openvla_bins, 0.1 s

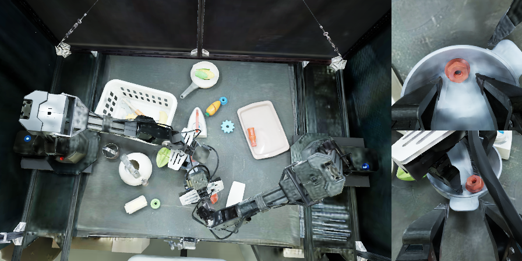R -8 152 903, -30 -57 76, 93 -35 11, 39. L -21 99 953, 35 39 85, -38 89 -25, 45. Camera 962, 0 -26 -97

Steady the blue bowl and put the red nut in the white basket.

128 128 128 128 128 128 137 128 129 128 128 128 128 184
